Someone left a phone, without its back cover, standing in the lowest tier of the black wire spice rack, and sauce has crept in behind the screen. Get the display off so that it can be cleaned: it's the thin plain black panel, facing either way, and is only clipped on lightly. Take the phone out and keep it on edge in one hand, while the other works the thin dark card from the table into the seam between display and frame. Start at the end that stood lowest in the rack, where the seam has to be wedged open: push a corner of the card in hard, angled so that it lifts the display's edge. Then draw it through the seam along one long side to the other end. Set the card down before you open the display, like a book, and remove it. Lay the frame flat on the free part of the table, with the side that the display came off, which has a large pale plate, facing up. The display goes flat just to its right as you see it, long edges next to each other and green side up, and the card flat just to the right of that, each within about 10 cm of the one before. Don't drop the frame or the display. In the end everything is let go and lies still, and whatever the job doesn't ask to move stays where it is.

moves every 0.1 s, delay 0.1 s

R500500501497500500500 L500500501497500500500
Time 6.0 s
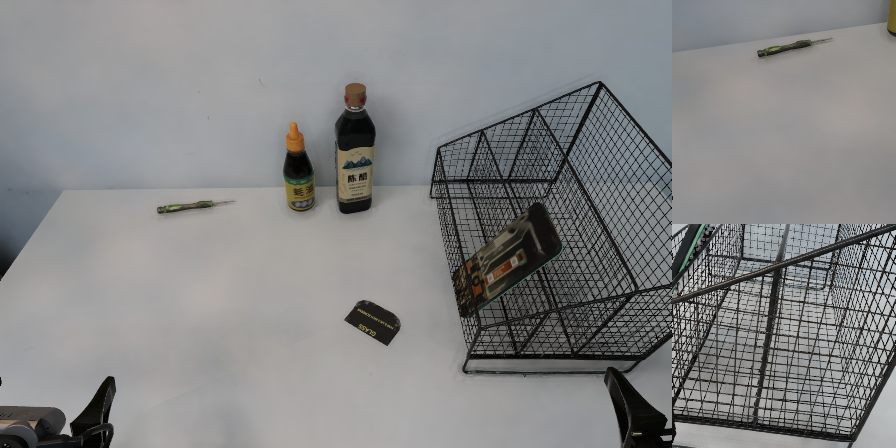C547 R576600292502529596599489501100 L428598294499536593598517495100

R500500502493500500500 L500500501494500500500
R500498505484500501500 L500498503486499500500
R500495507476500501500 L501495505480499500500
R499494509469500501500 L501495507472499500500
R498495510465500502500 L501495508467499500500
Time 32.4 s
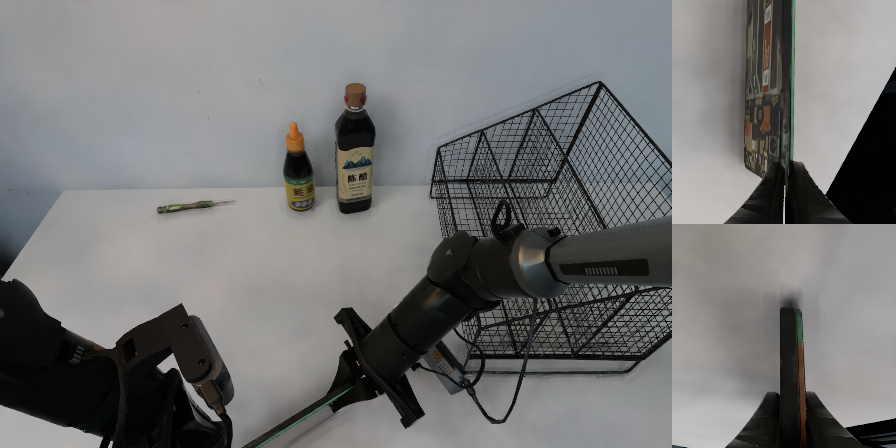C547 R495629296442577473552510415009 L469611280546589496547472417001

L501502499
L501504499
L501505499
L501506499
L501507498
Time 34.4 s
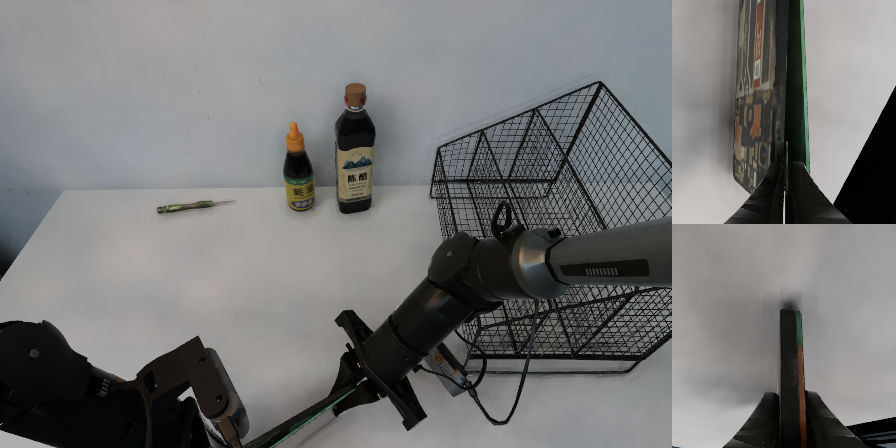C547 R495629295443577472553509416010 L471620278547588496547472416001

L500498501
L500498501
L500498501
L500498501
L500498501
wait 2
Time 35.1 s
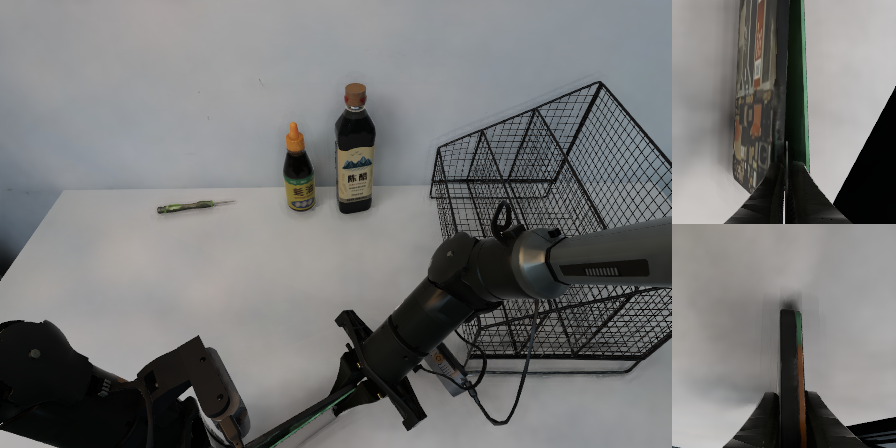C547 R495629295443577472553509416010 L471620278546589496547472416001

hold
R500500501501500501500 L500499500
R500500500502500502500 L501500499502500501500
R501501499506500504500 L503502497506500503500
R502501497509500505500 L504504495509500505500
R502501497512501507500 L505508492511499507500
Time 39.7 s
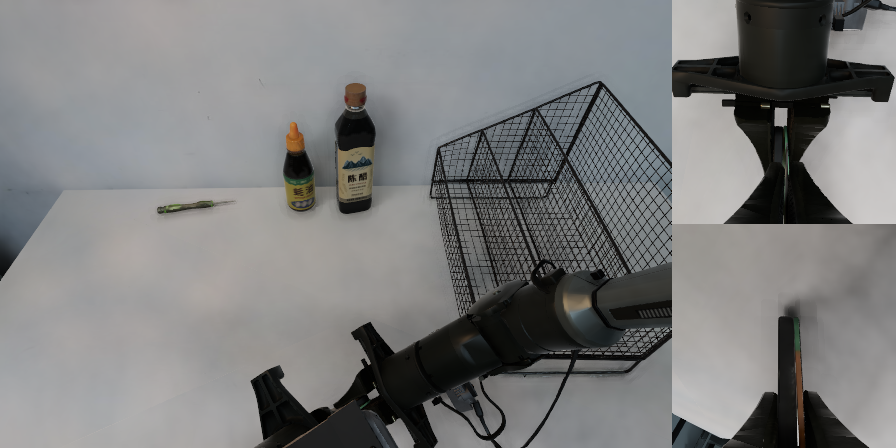C547 R497630294432573492548536420011 L502606283541573554545535418001

R499498498
R499498498
R499498499
R499499499
R499498499
R499498499
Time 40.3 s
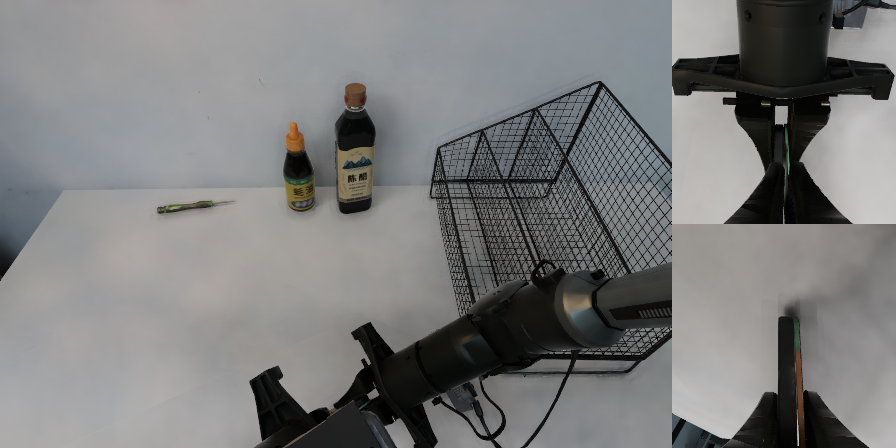C547 R497630294432573492548536420011 L502606283541574554545535418001

R499498498
R499498498
R499498499
R499498498
R499498498 L491499509496493500506
R499498499 L483498518493486500500
R499498499 L471497534486474499500
R499498498 L463496544482466498500
R499498499 L463498549477463496500
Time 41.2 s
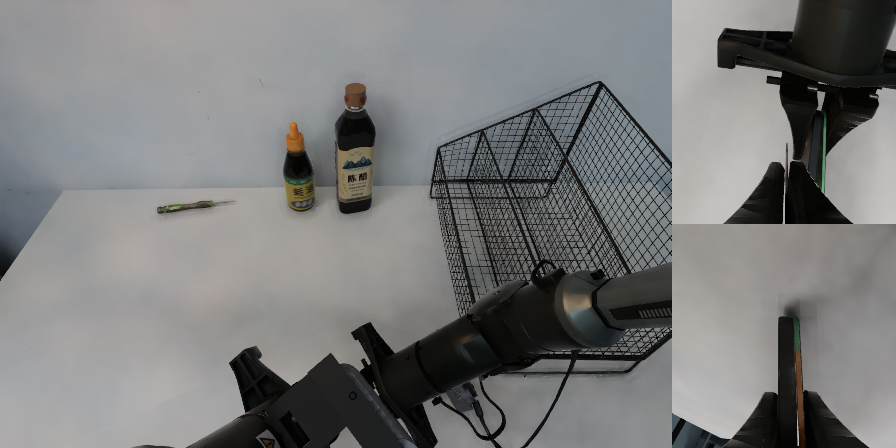C547 R497630294432573492548536420011 L496605291531579554560527425001

R499498499 L466502549475463494500
R499498499 L474508550472466490500
R499498499 L479513551471468487500
R499498499 L489517553471473480500
R499498499 L495520555472476476500
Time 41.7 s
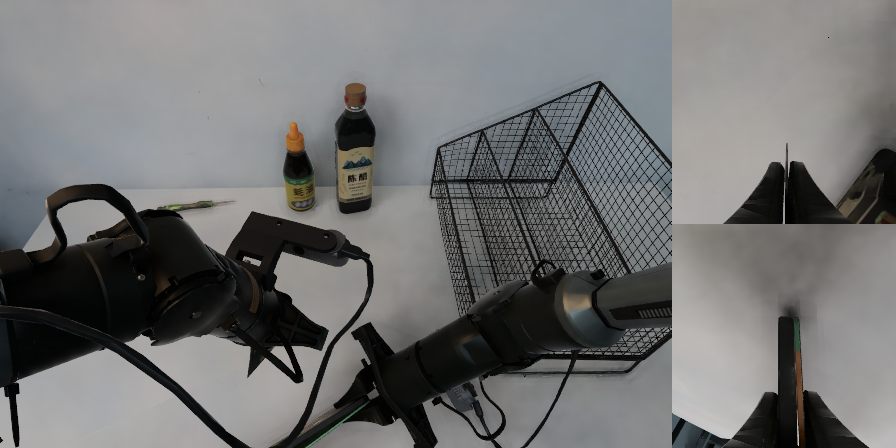C547 R497630294432573492548536420011 L481607313517593533593496463001

R499498499 L504524558475481470500
R499499499 L510527559478483466500
R498499500 L518531560483487463500
R498499500 L524534561487489462500
R499499501 L528535556492491465500
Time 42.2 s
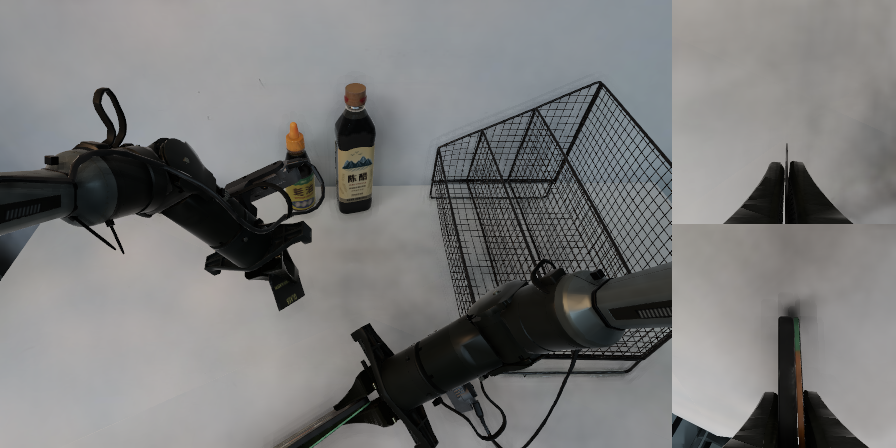C547 R497630294432573491549536421010 L485618336552585510586448497001

R499499501 L529535551495491468500
R499499501 L520530534498494479500
R498499500 L510526519500496488500
R498499500 L502519509500498495500
R499499501 L499515506
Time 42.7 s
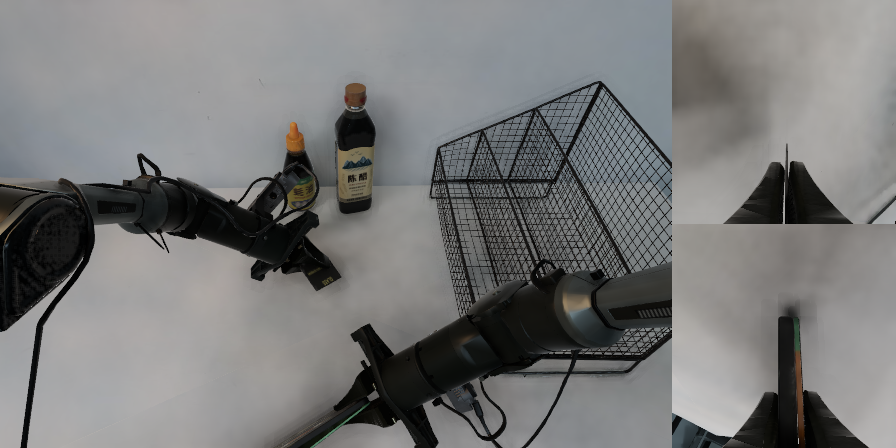C547 R497630294432573491549536421010 L495632350576565510564424508001

L497510504500499499514
R499498501 L497505504500499499505
L498502504500499498507
R499499501 L499501504500498498506
R499499501 L501499504500499497525
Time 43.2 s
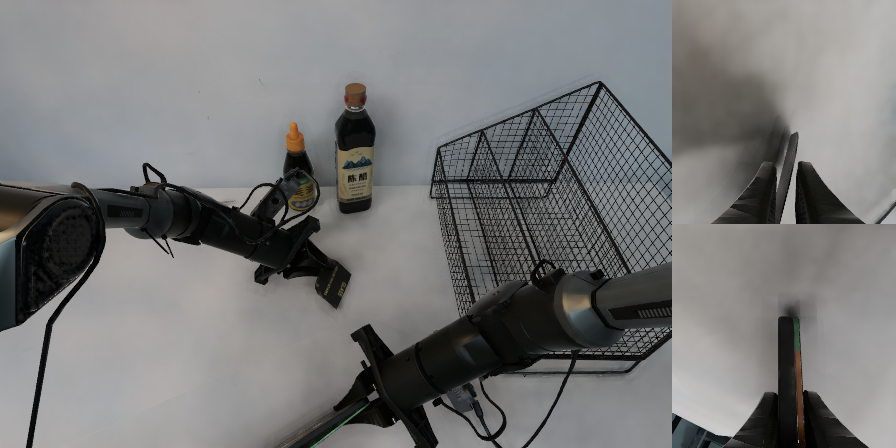C547 R497630294432573491549536421010 L496634351577563510563422508010

R498499500 L503498503501499496521
R499499500 L503497503501499495529
R499499501 L503497502501499494520
R499499501 L502498501500499494523
R499499501 L501500500499500494515
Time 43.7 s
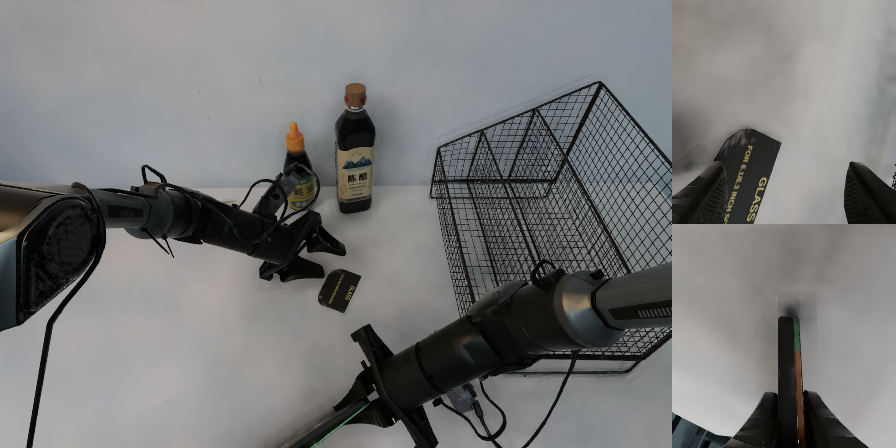C547 R497630294432573491549536421010 L498631352580558513558419507054

R499499501 L496503499498499496507
R499499501 L492504499
R499499501 L484504498
R499499501 L477505496
L472504494
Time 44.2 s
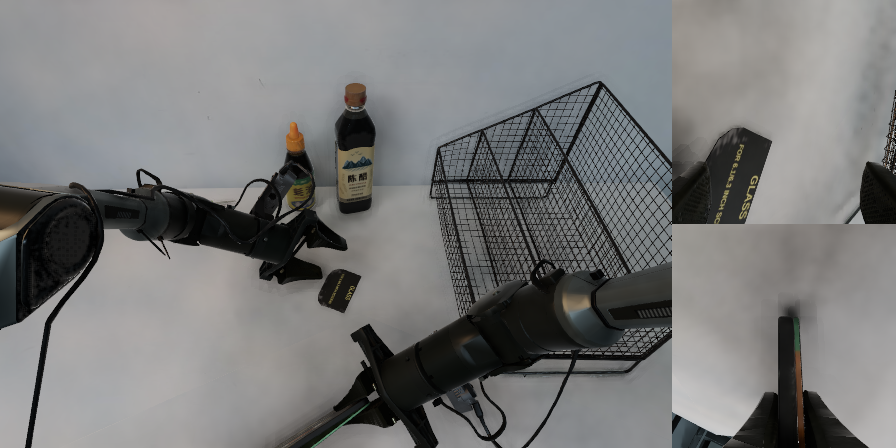C547 R497630293432573491549536421010 L497630352583555512555416507064

R499499501 L471502494
R499499501 L473500494
L476500493
L481501494
L486501494
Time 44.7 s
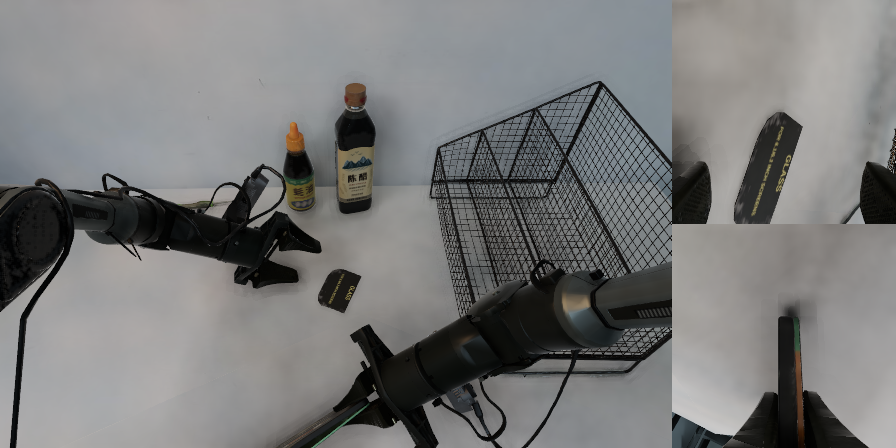C547 R497630293432573490550536421010 L487630351583554513554416509064

L491501495
L494501496
L496501496
L496502497
L496502497
L496502497
L496502497
L496502497
L496501497
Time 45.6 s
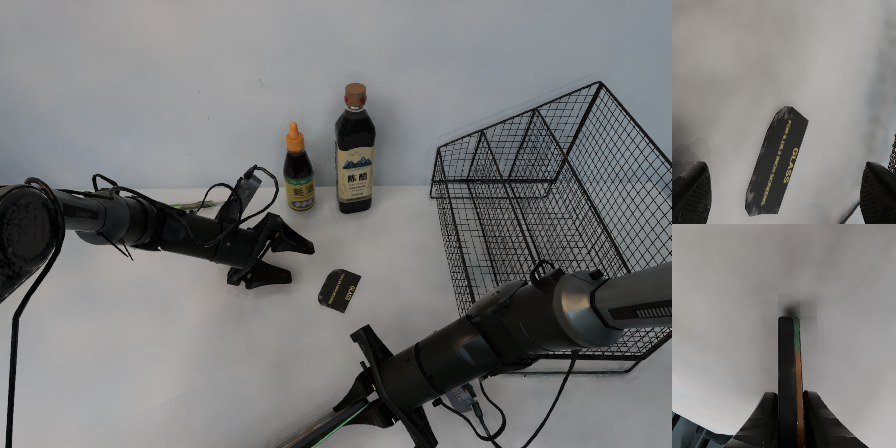C547 R497630293432573490550536421010 L485630351583554513554416508064

L498501498
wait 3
L498497499
L497495499
L493489500500501500495
R500499500 L490484500500500500495
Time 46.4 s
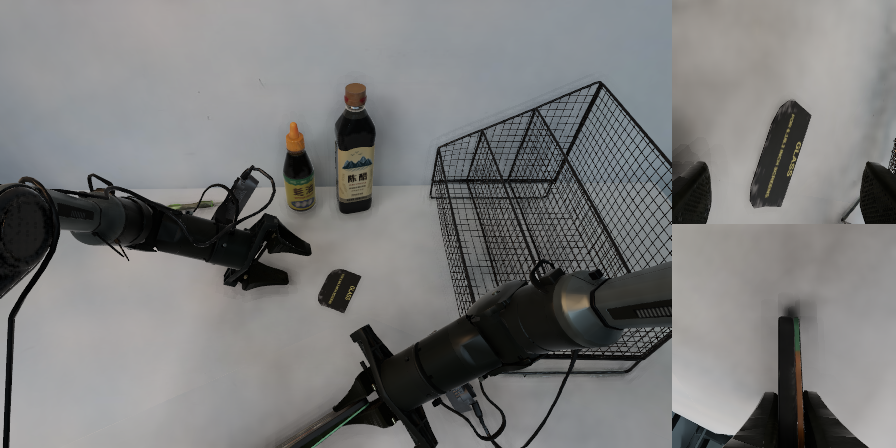C547 R497630293432573490550536421010 L484630350583555512554416508064

R500497500 L486479501500500501492
R500494500 L484476502500499501492
R500478500 L484478502500499503492
R500463500 L484480503501499505493
R495450501507494502500 L485484504502499507494
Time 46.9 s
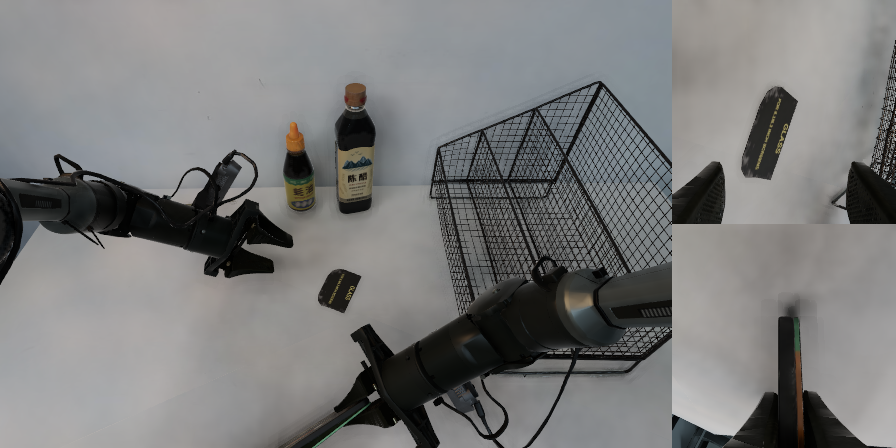C547 R498628293433574490550534420010 L478622349582557512556418508051

R491445500513488503500 L485487504502498508500
R485445496524477505500 L485490505502497510500
R481446493532468505500 L484491507502496511500
R479447493537463505500 L483493508502496511495
R480448494540461505500 L483493509502495511495
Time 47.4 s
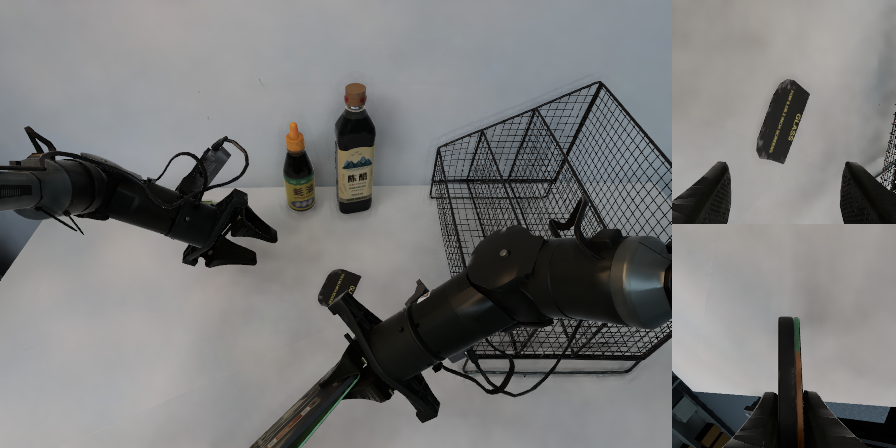C547 R493610293434574492566554448010 L472618348575565513565424507046

R481450496541461505500 L483493509503495511494
R481452497541462504500 L482492510503494511500
R482455498541462503500 L482492510503494510500
R483456499542463502500 L483492510503494510500
R484459501543463501500 L482492510503493510495
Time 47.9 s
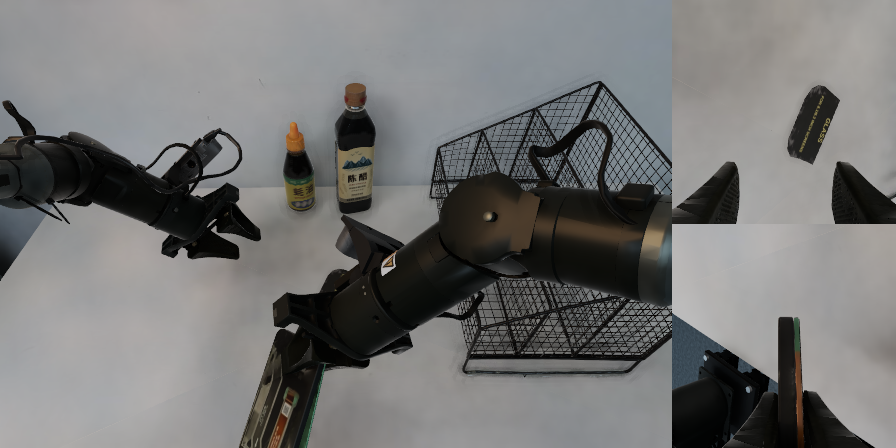C547 R484594292435576496573564523010 L466616349565575515575434508040

R484460502543463500500 L482492511504493511495
R485464504543463498500 L482492511504493511495
R486467506543464497500 L483493511504493510500
R487475508543464494500 L483493511504493510500
R488480509543465492500 L484492511504493510500
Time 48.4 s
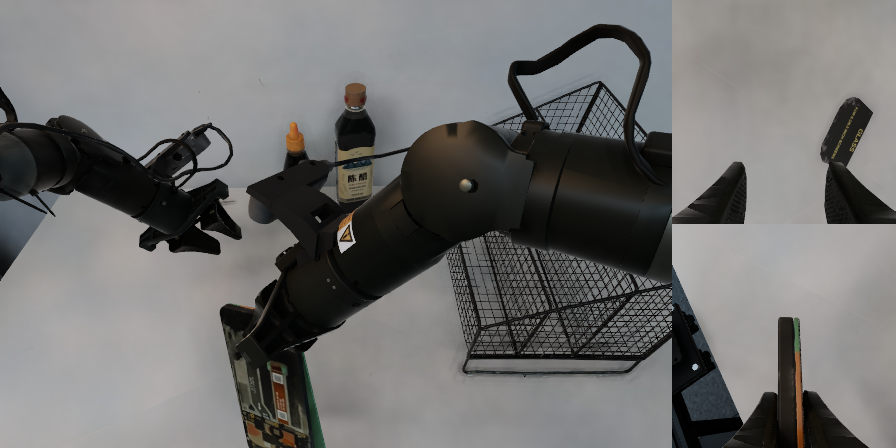C547 R478582292438578505544529585010 L459614349553583519582444512033

R489485511542465490500 L484492510505493510495
R489487513542465488500 L484492510505493510495
R491491515541465486500 L485493510505493510495
R492495516540465484500 L485495509504493509500
R494501519539465481500 L485495508504493509495
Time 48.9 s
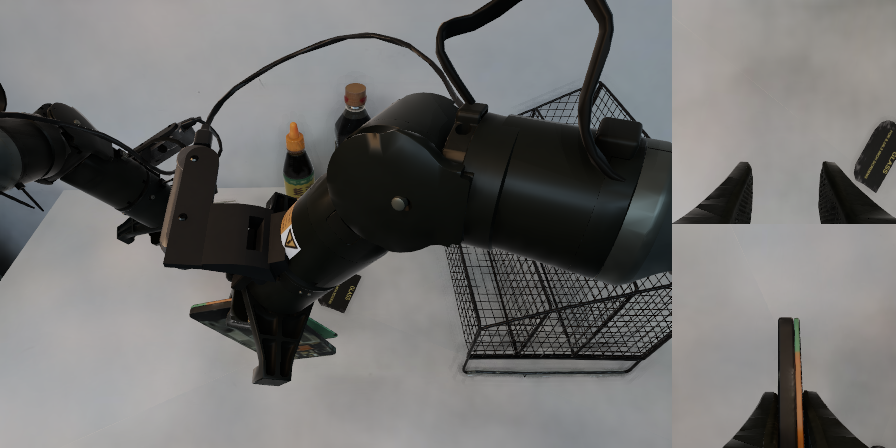C547 R475581297447582520495474596010 L452612350540588525588456516027

R495505520538465478500 L485496508505493509500
R496510522536465476500 L485496508505493509500
R498513523535465474500 L485497507505493509500
R499518525532466471500 L485497507504493509495
R500522526531466469500 L486497507504493509495
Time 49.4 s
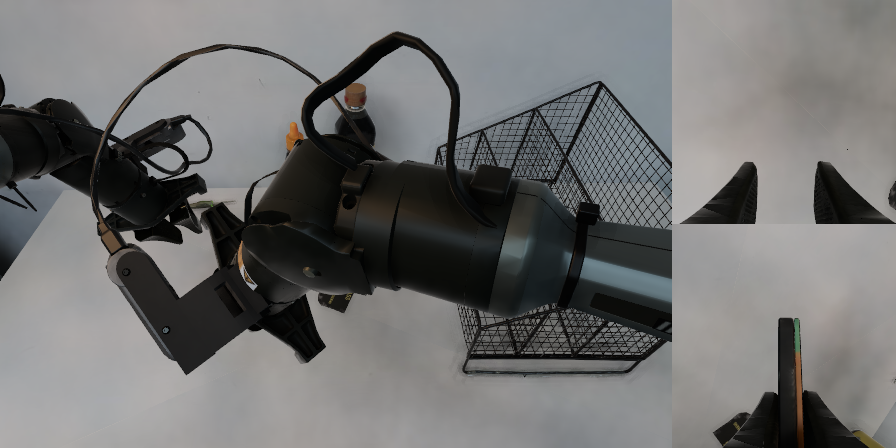C547 R475589305463586536438448559010 L444612351526592530592466522023

R502527527528466467500 L486497507504493508495
R503530528526467465500 L487497507505493507500
R505535530523467463500 L491498507505494505500
R506538531521468461500 L494498507504496504500
R507539529519470462500 L503498508504497502500
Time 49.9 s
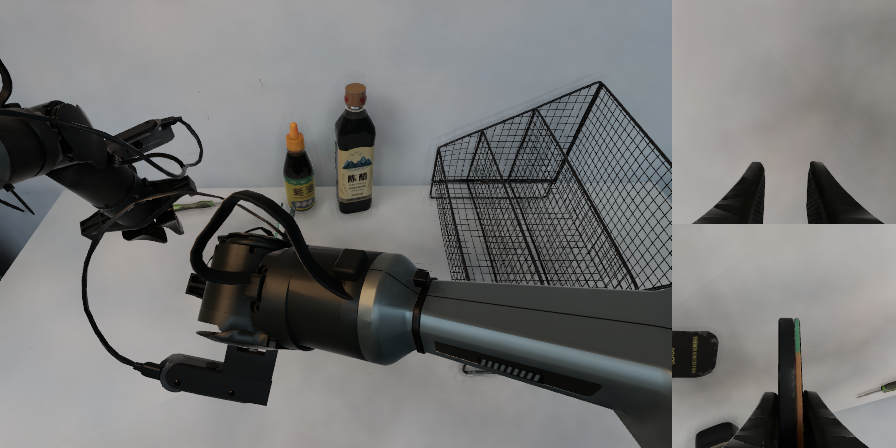C547 R478606316486584552402480506010 L438612351515593533593476528017

R506539528517472464500 L509498508503498501500
R504533521512479474500 L522499509504499500500
R502528514508486483500 L532501510504499500500
R500521507505492492500 L542502512504499500500
R497516504503495498500 L549505513503499500500
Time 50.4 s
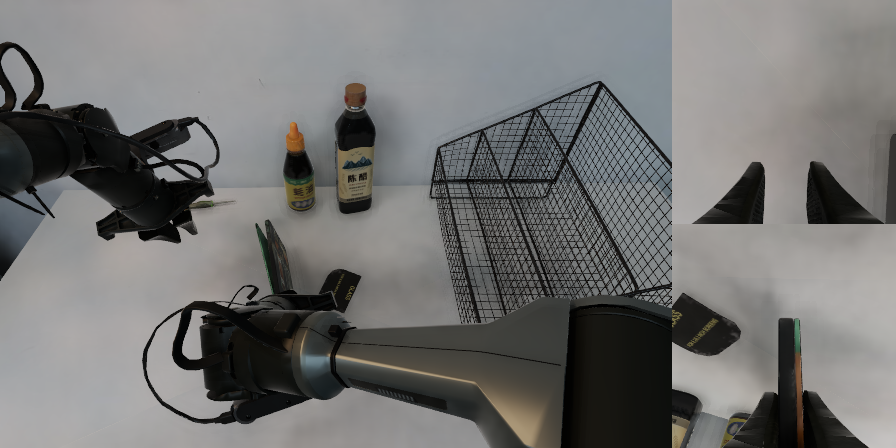C547 R481624325503578562406523476010 L445612351513593533593477529017

R496511502502497501500 L549506514503498500500
R496507502502498502500 L547507514504498499500
R497502502 L535507514504498499500
R498501501 L525507513504499499500
R498500500 L515504512504499499500
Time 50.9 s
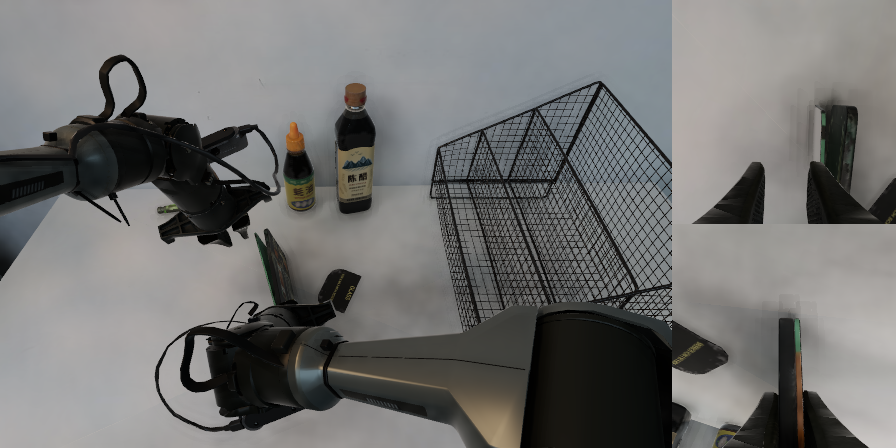C547 R481630326502577564406524474010 L461616352511594533593478530017

L509501511504499499500
L507498511504500499500
R498499499 L506498510504500499500
R498499499 L506498510504500498500
R499499500 L506498510504500498500
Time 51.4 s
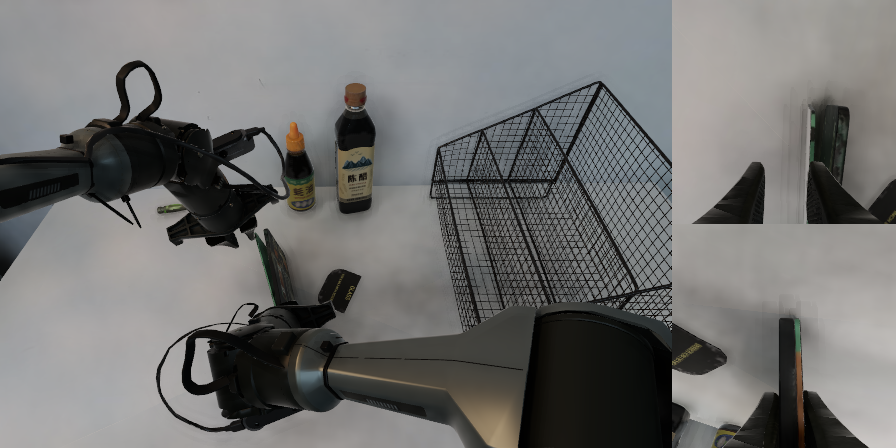C547 R481630326502577564407524474010 L462617353511594533593479530017

R499498500 L506498509504500499500
R499498500 L505498509503500499500
R499498500 L506499509503500499500
R499498500 L506498509503500499500
R499498500 L506499508503500499500
R499498500 L506499508503500499500
R499498500 L505499508503500499500
R499498500 L506499508503500499500
R500498500 L506499508503500499500
R500498500 L506499508503500499500
R500498500 L505499508503500499500
R500498500 L509500511503500499500
R500498500 L512500514503500499500
L511502514
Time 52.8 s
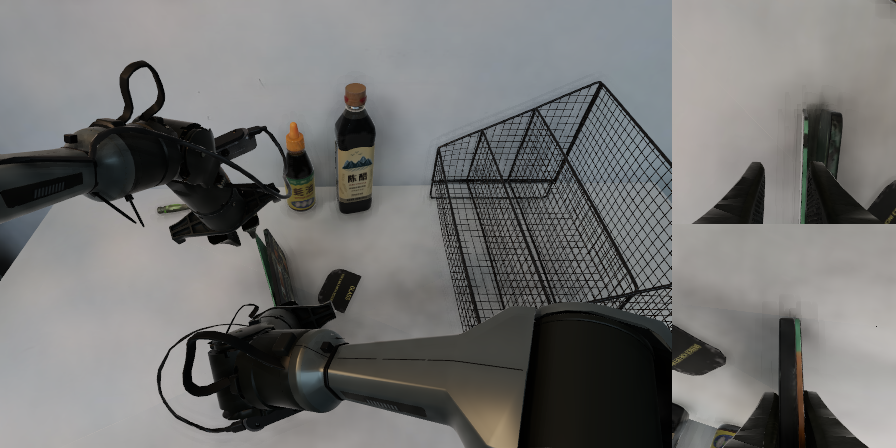C547 R481630326502577564407524474010 L463617354511593534593478530017

L508504511
L506507509
L506509509
L506509509
L506508508
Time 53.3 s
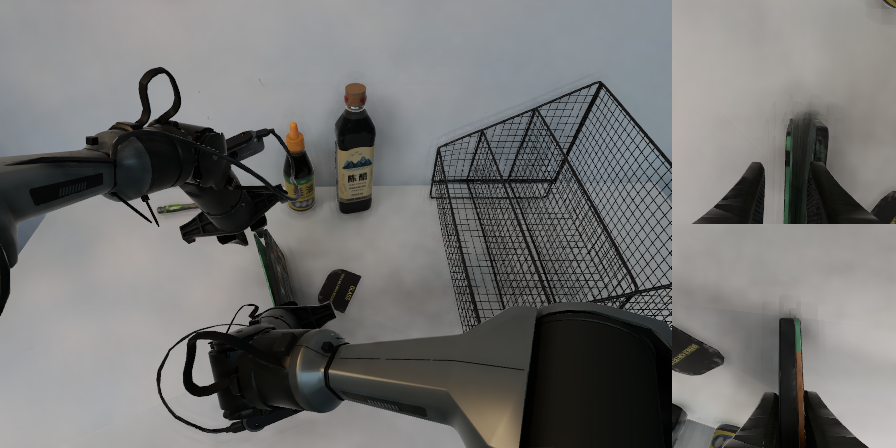C547 R480630325501577564407524473010 L465620356511593534593478530017

L503507505
L500505504
L498505502
L496506501
L495506500
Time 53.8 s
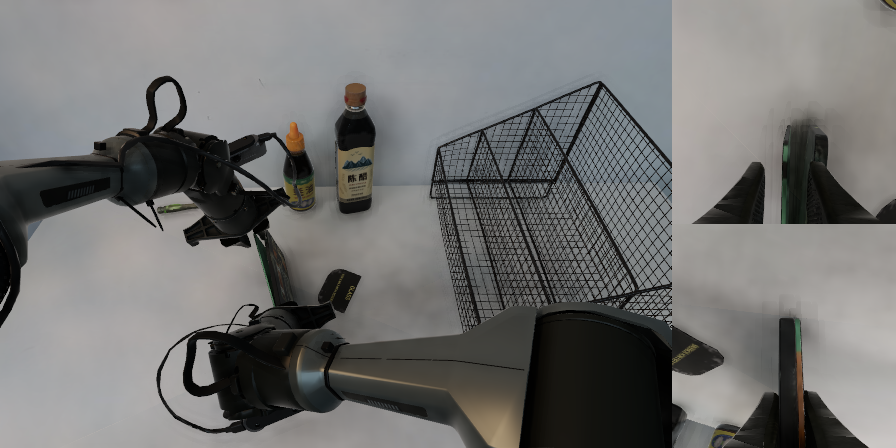C547 R480630325501577564407524473010 L465622357511593535593478530017

L493505501
L498506503
L504508504
L505506504
L504506503
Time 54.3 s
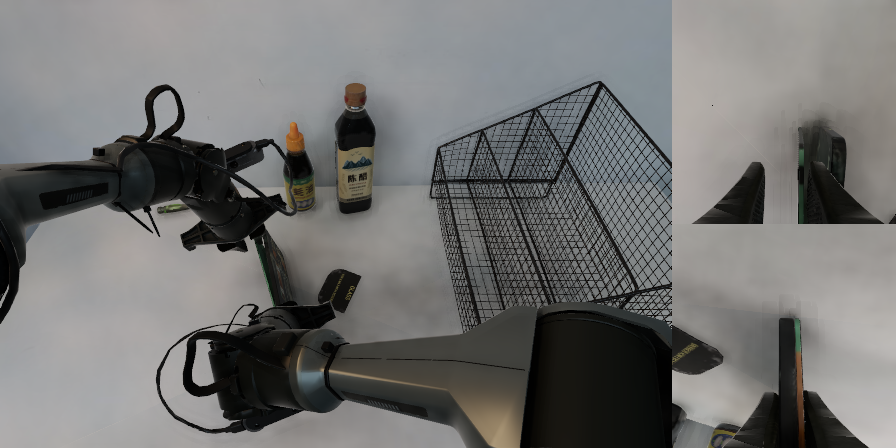C547 R480630325501577564407524473010 L464624357511593535593478529017

L503504502
L503503502
L503503502
L503503502
L503503502
L503503502
L502503501
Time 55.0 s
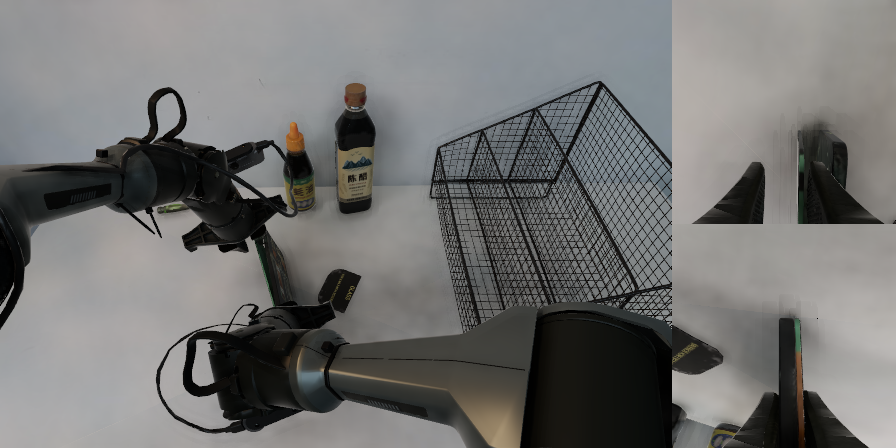C547 R480630325501577564407524473010 L464625357511593536593478529017

L502502500
hold
hold
hold
hold
R500500500500500501490 L500500499499499501500
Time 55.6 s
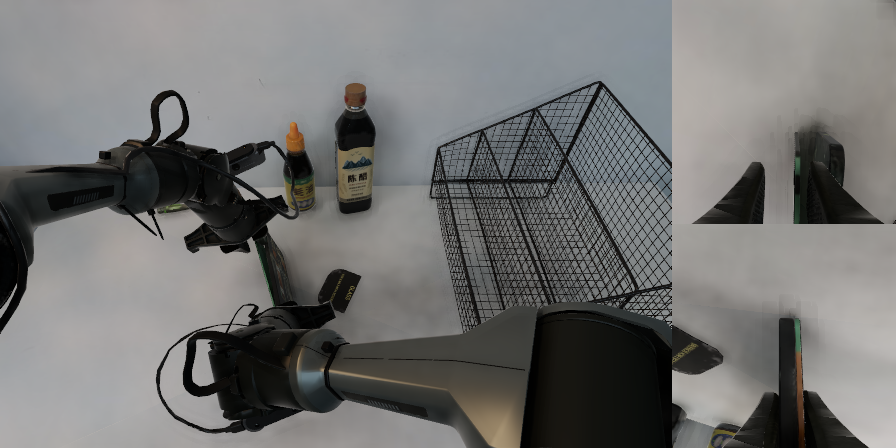C547 R480630325501577564407524473010 L464625357511592536593477529017

R501500500499500503490 L500500499499498502500
R502500500498500506505 L502499497498496504500
R501500500497499509500 L502498495497496507500
R501501502497499513509 L504499492495495511500
R502501503496499515500 L506499489494495514500
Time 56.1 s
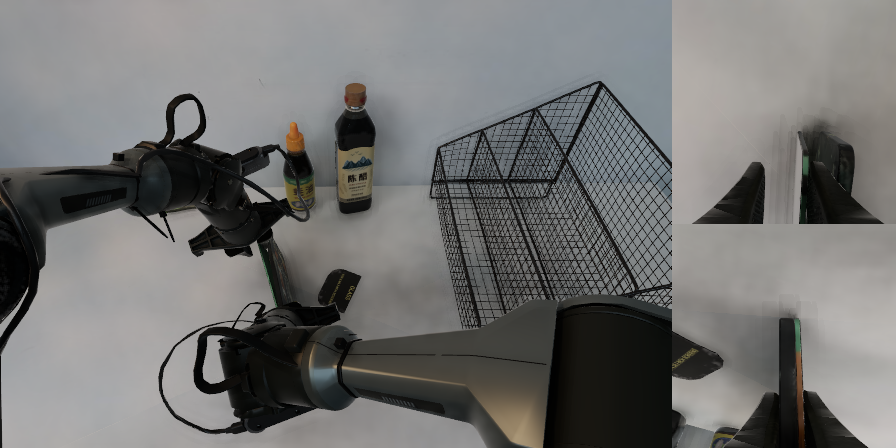C547 R481630324496578562405517473010 L465626356506594534592482534017

R501500503496499515514 L507501486493494516500
R501500504497499514500 L507503482493494516500
R501501503498499510496 L503502487494495512500
R501505500497499506490 L500499494497495508500
R501507499498499503495 L498496500499497505500
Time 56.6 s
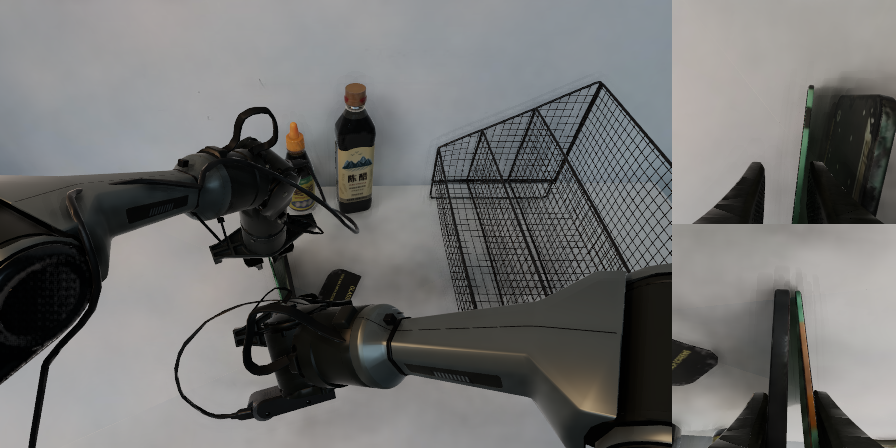C547 R482628326482578560404498473016 L469628350487596527592501540017

R500507498 L497496502500497503500
R500507498 L498496502500499502483
R500507498 L498496502500499501483
R501508498 L497496502
R500507498 L498496502
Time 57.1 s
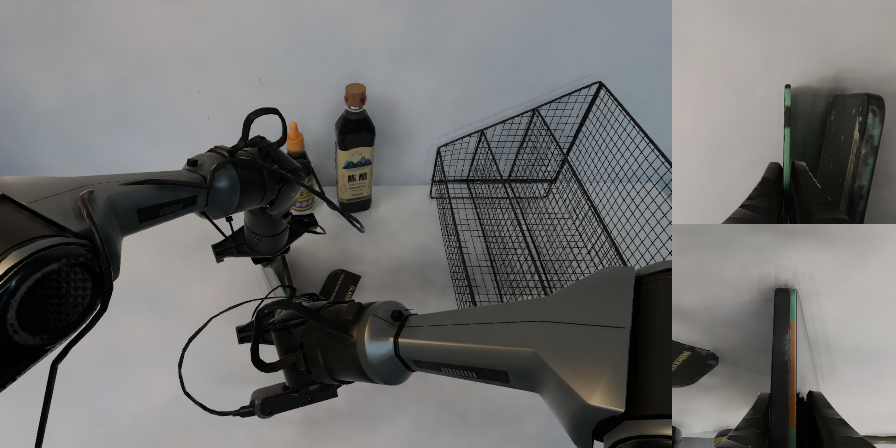C547 R482628326481578560404496473014 L468628350484595526591504541002

R500507497 L498496502
R500507497 L498496502
R499507497 L497496501500498501499
R499507497 L496496501500497501499
R499507497 L494495499500493500499
R498507497 L491495498500490500499
R498507497498499500507 L487495495500487500499
R497507497498500500506 L485494493500484500499
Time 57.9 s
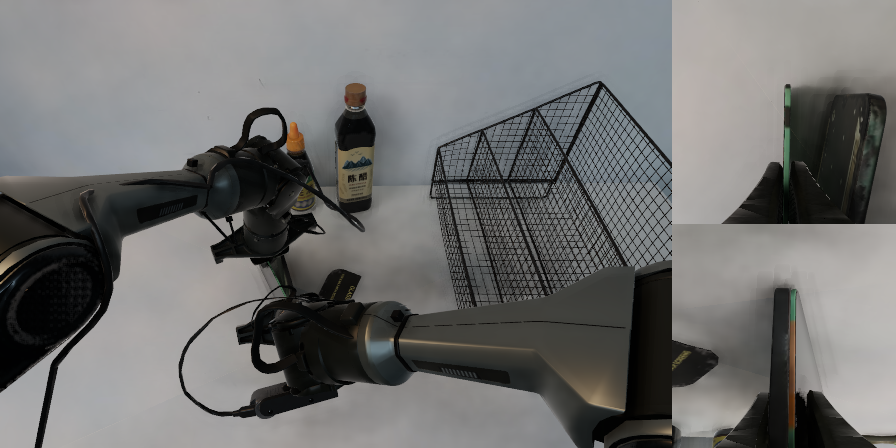C547 R482628326480578560404496473016 L468628350483595525590504544002

R497506497498500500505 L487494494501486500499
R497506498 L488494496501489501499
R497506498 L486494505501493500499
R497507498 L483493512500496500499
R497508499 L480493519
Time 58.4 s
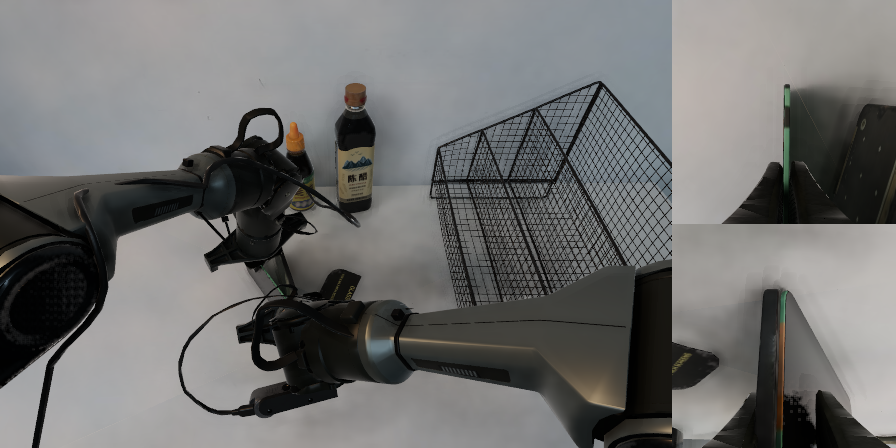C547 R482628326480578560404496474022 L464627348480595523583504556002

R497509499 L480493523
R498509499 L480493522
R498508500 L479493519
R498508500 L479490511
R498507500 L479488503
